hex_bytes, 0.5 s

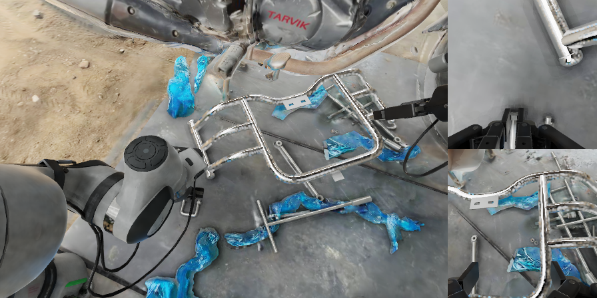R 408 477 357, -32 84 44, 93 18 33, 89. L -117 683 202, 2 100 9, 99 -1 -10, 13. Camera 697, 0 88 47, 100 0 0

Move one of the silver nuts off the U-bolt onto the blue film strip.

80080080080080080000D8EF7FA7DD800800800FFA
